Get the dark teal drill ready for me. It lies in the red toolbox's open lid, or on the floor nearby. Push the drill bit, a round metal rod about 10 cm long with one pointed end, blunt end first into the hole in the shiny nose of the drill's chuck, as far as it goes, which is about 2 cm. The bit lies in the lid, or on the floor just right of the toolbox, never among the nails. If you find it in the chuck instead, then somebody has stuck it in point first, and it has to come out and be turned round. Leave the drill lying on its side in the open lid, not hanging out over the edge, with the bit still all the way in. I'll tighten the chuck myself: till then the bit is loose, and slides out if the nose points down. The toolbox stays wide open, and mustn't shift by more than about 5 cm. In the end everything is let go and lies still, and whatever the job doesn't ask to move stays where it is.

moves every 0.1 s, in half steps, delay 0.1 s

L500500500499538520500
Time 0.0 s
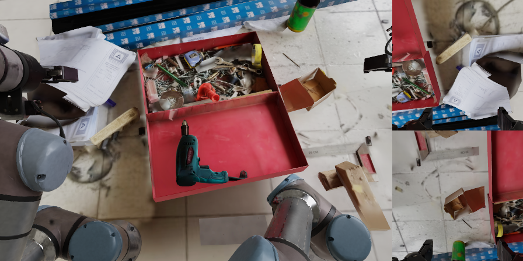C567 R611635347501588547400500501087 L417635340498588547400500496087

L500500500499578542500
L500500500498614562500
L500500500497638574500
L500500500496652582500
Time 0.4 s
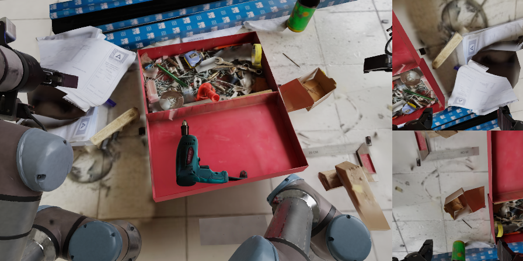C567 R611635347501588547400500501087 L417635340498588547403486522087

L500500500496658586500
L500500500496662588500
L500500500496664588500
L500500500497628570500
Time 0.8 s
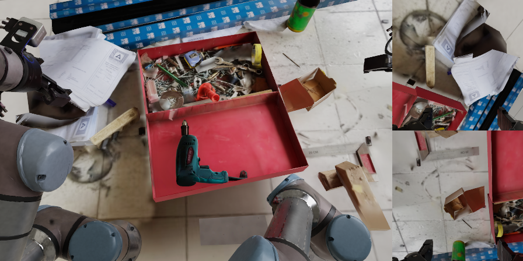C567 R611635347501588547400500501087 L417635340498588547442460571087

L500500500499594550500
L500500500500560532500
L500500500499532516500
L500500500499516508500
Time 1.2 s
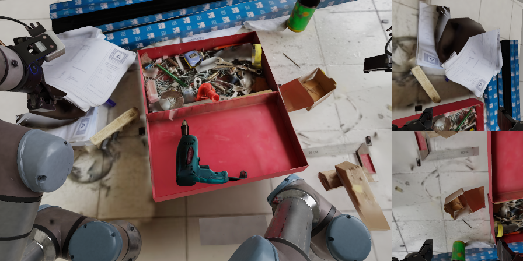C567 R611635347501588547400500501087 L417635340498588547488453587087

L516510505498514504500
L555540516491530507500
L617586526481558513500
L687638527471590518500
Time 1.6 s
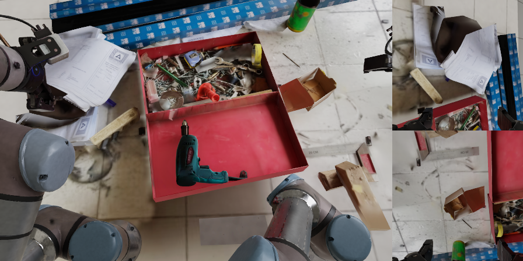C567 R611635347501588547400500501087 L419637341499589547497453588087

L667622521473580516500
L712658502467604520500
L663622493475580516500
L705656466469604520500
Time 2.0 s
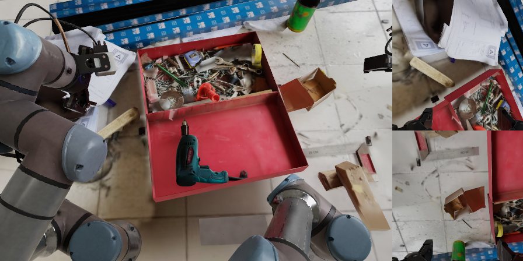C567 R611635347501588547400500501087 L440652344507594535531465588087

L733688428464626524500
L693656433471606520500
L703678395466622522500
L644630413475590514500
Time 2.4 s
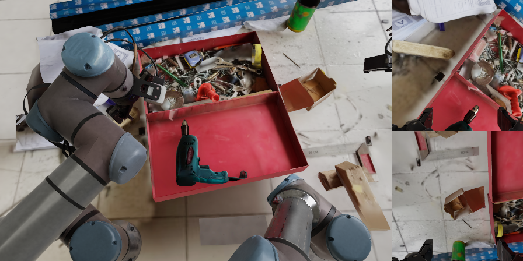C567 R611635347501588547400500501087 L465671338511598518570480569087

L646644386473602516500
L637646369473606518500
L624642360473604518500
L596616378477586514500
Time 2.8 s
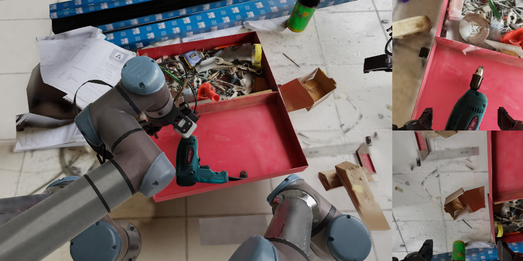C567 R611635347501588547400500501087 L483689326508600502593492535087

L562580412483560511500
L534548446490536505500
L516526471494520504500
L507512486498510502500
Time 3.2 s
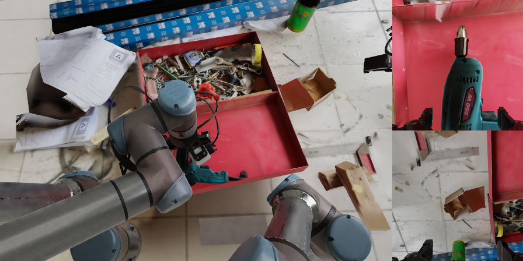C567 R611635347501588547400500501087 L492700314502600493600498507087

L503506492
L502504496
hold
hold
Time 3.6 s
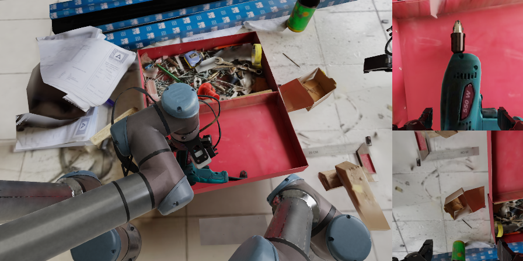C567 R611635347501588547400500501087 L493701313501600492600499504087

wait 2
L498512498
L498524498
L496534496
L498540496500498500500
L498542496
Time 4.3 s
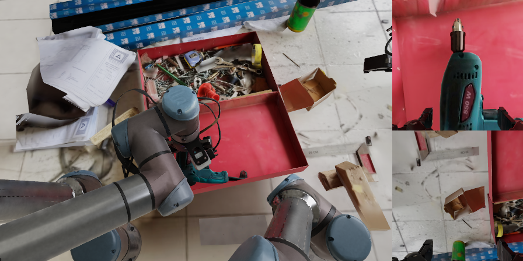C567 R611635347501588547400500501087 L493703312501600492600499504087

L498532498
L498530498
L500528498
L500528498
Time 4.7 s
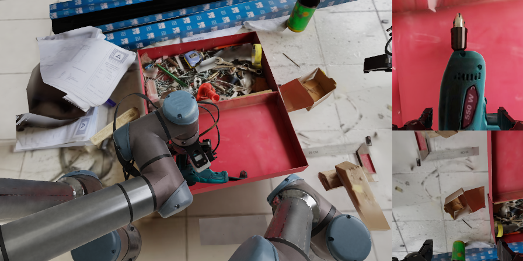C567 R611635347501588547400500501087 L493707312501600492600499504087

L500528498
L500526498
L500524498
L500522498
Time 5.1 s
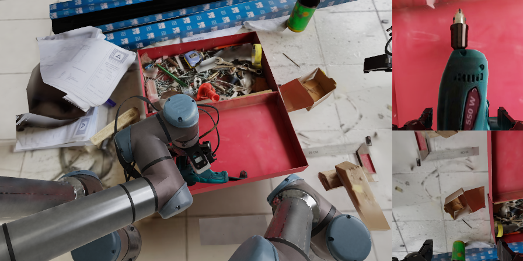C567 R611635347501588547400500501087 L493711312501600492600499505087

L500520498
L500518498
L500516498
L500514498
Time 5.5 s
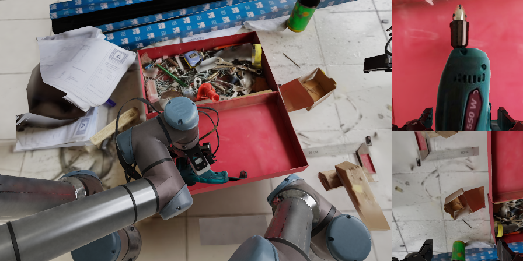C567 R611635347501588547400500501087 L493713311501600492600499505087

L500514498
L500512498
L500510500
L500510500
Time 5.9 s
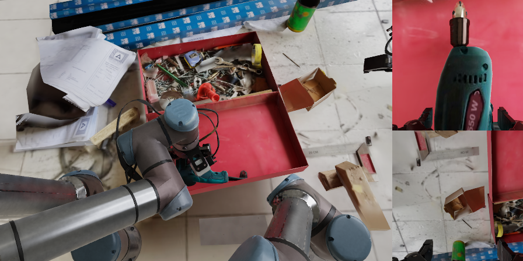C567 R611635347501588547400500501087 L493715311501600492600499505087

L500508500
L500508500
L500508500
L500508500
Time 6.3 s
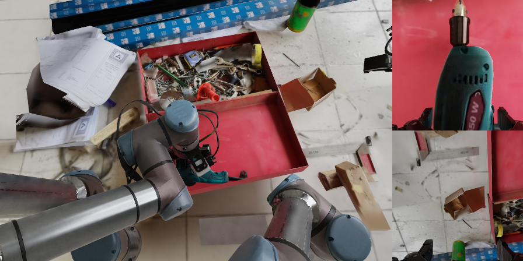C567 R611635347501588547400500501087 L493716311501600492600499505087

L500508498
L500508498
L500508498
L500508500
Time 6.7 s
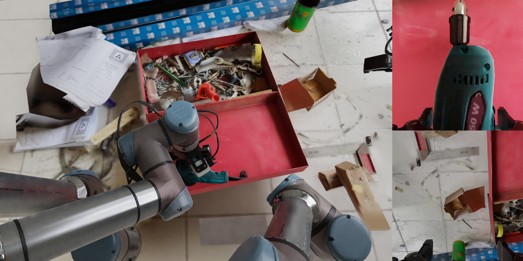C567 R611635347501588547400500501087 L493717311501600492600499505087

L500508500
L500508500
L500506500
hold
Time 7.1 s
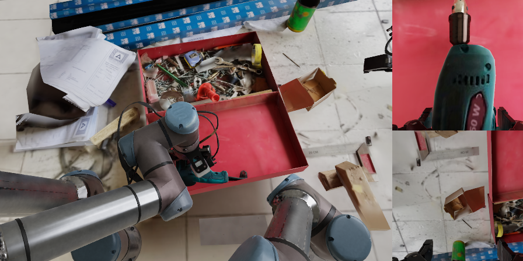C567 R611635347501588547400500501087 L493718311501600492600499505087

hold
hold
hold
hold
L500500500500500500460
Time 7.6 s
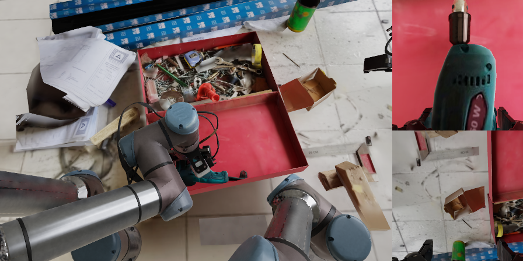C567 R611635347501588547400500501087 L493718311501600492600499505087

L500500500500500500460
L500500500500500500460
hold
L496496500498500500460
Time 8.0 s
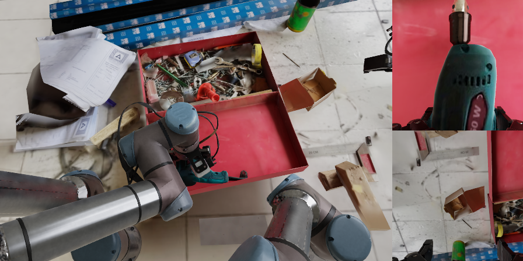C567 R611635347501588547400500501087 L493718311501600492600499505083

L496496500498500500460
L496496500498500500460
L496496500
L498496500
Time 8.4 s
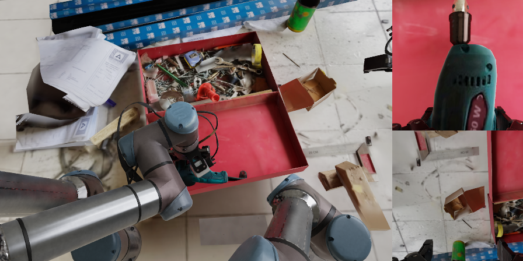C567 R611635347501588547400500501087 L492718311501600492600499505083

L500496500
L502496500
L504496502
L504496502
L504496502
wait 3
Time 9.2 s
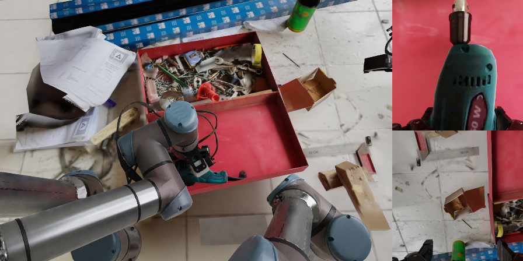C567 R611635347501588547400500501087 L492718311501600491600499505083

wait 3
L500478506
L501426518
L496372530
L492356530
L490382523
L491420513
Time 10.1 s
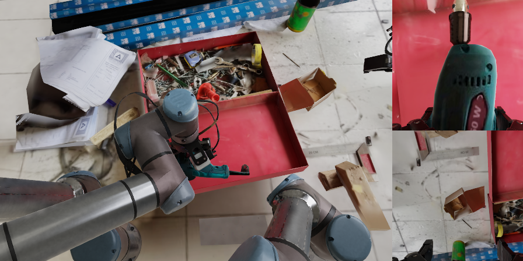C567 R611635347501588547400500501087 L492706314501600492600499505083

L493456508
L496478504
L498490502
L498496502
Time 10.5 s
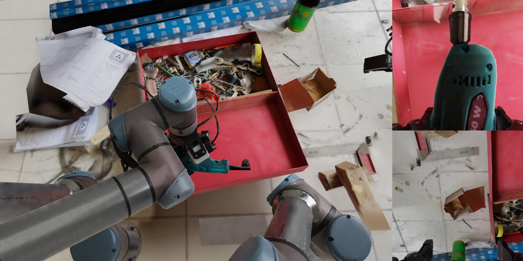C567 R611635347501588547400500501087 L492699315501600492600499505083

hold
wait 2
L500500500502532498490
L500500500502564494490
L500500500503594492490
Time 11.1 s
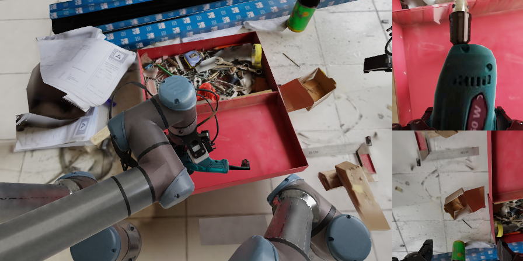C567 R611635347501588547400500501087 L491698315501600492600499501083

L500502498503614490490
L500502498503624490490
L500502498501628490490
L500502498501632490490
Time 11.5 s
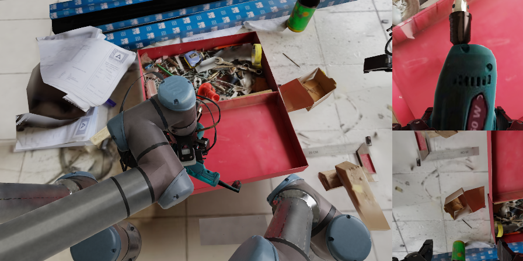C567 R611635347501588547400500501087 L491698315501600492591495459083

L500502498501632490490
L500502498501632490490
L500502500503632490490
L500502500501602492490
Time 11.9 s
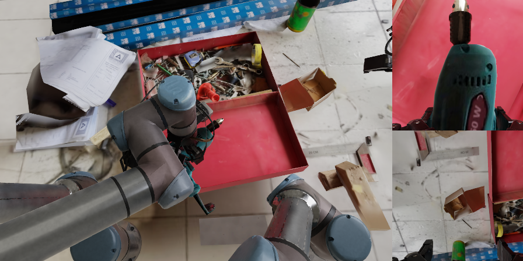C567 R611635347501588547400500501087 L491698315501600492556493417083

L500502500500570494490
L500502500500540496490
L500502498500520498490
L500500498500508500490
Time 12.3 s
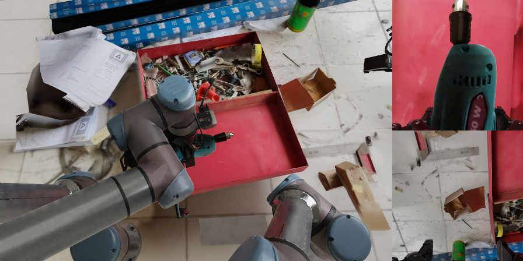C567 R611635347501588547400500501087 L491698315501600492526492404083

L504506528500504500490
L503520598500506500490
L497538670500508500490
L489548692500508500490
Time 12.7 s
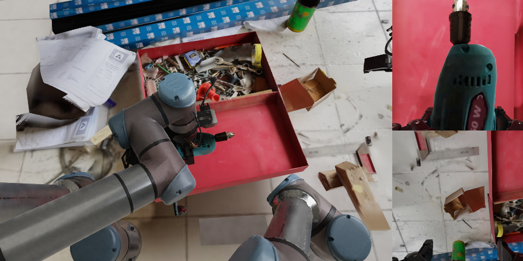C567 R611635347501588547400500501087 L492699319501600492521492403083

L486542655500506500490
L487532605
L490520557
L494512528
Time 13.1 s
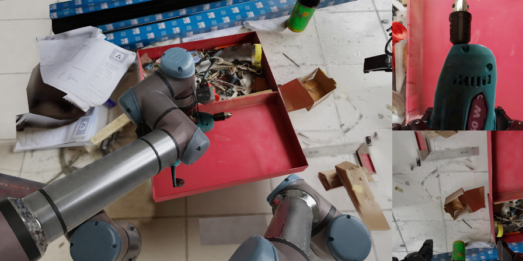C567 R611635347501588547400500501087 L491703338501600492519492402083

L497506514
L500504506
hold
hold
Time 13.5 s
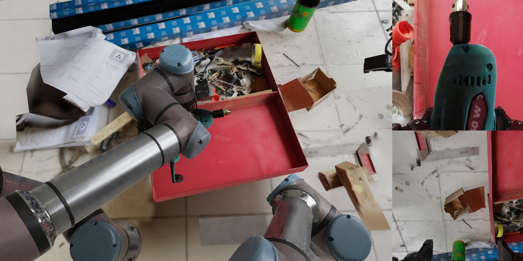C567 R611635347501588547400500501087 L490704341501600492518492402083

hold
L502526502
L502568502
L500590500
L498582498
L496558496
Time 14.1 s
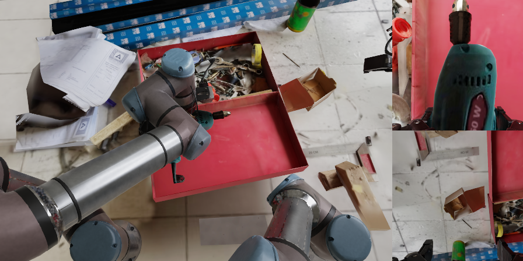C567 R611635347501588547400500501087 L491710341501600492518492402083

L496534496
L496518498
L498510498
L498506498
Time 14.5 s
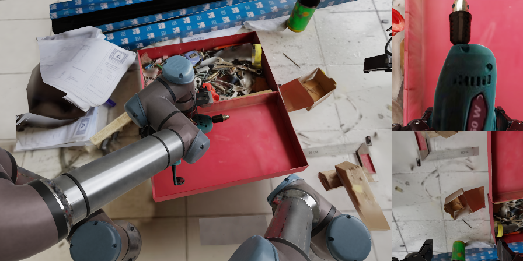C567 R611635347501588547400500501087 L490715341501600492518492402083

L498504498
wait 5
L500504500
L500506500
L500510500
L500510500
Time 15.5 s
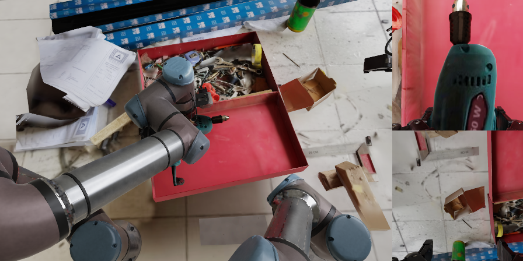C567 R611635347501588547400500501087 L490716341501600492518492402083

L502510500
L502510500
L502508500
L502508500
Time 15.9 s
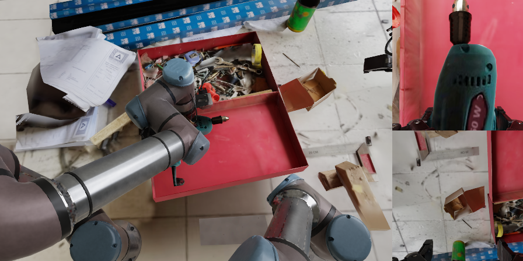C567 R611635347501588547400500501087 L490717341501600492518492402083

L502508500
L500508500
L500508498
L500508498
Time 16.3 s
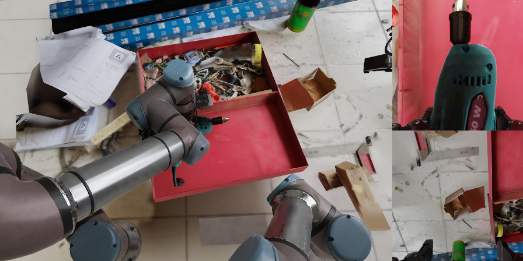C567 R611635347501588547400500501087 L490718341501600492518492402083

L500508498
L502506500
L502506500
L502506500
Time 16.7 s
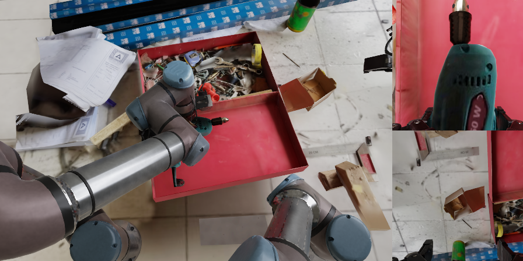C567 R611635347501588547400500501087 L490719340501600492518492402083

L502506500
L502504500
hold
hold
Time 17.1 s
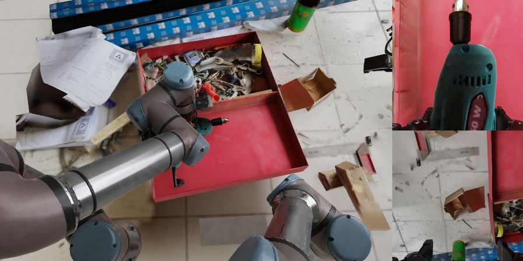C567 R611635347501588547400500501087 L490720340501600492518492402083

hold
hold
L500500500500500500514
L500500500500500500505
L500500500500500500505
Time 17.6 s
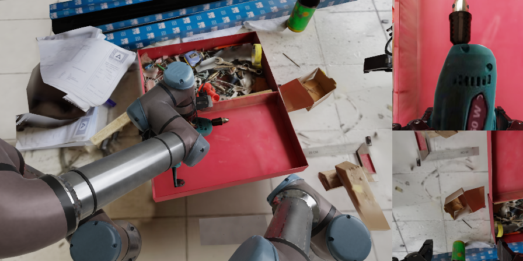C567 R611635347501588547400500501087 L490720340501600492519492402083

L500500500500500500505
L500500500500500500505
hold
hold
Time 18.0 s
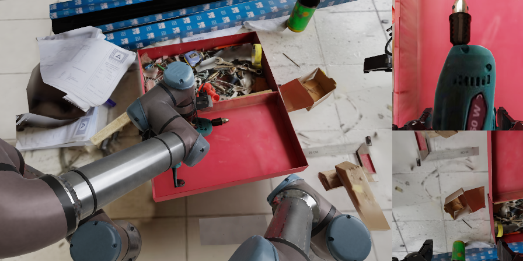C567 R611635347501588547400500501087 L490720341501600492518492402087

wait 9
L502478504
L501428508
L499378512
L497364510
L495388508
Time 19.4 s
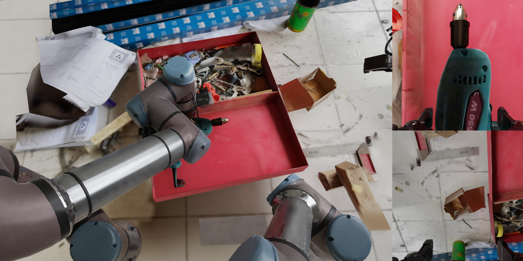C567 R611635347501588547400500501087 L491714341501600492519492402087

L496424504
L496456502
L498478502
L498490502
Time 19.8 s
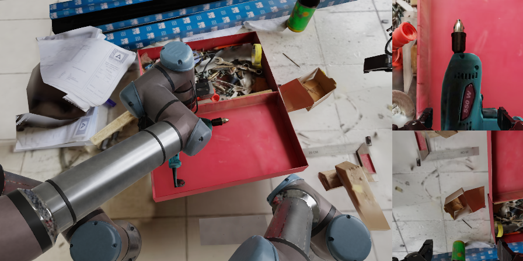C567 R611635347501588547400500501087 L490703342501600492519492402087

L498494502
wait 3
L505496510494500498500
L516490535481496491500
L529482576461490479500
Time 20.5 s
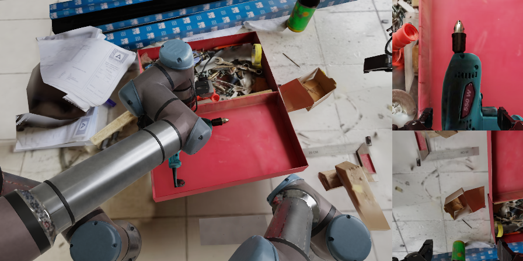C567 R611635347501588547400500501087 L490702342501600491519491402087

L536476623444484464500
L533472665435478452500
L520474684438474446500
L507480667451474451500
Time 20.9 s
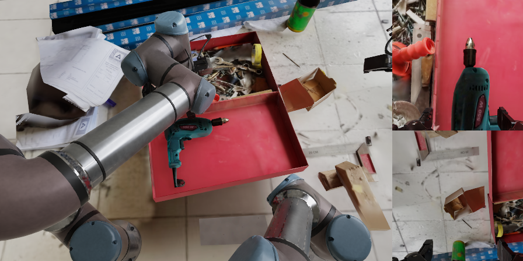C567 R611635347501588547400500501087 L494699354514595472521470407087

L500488622466480464500
L497496578482486477500
L497500542491492487500
L499502520496496494500
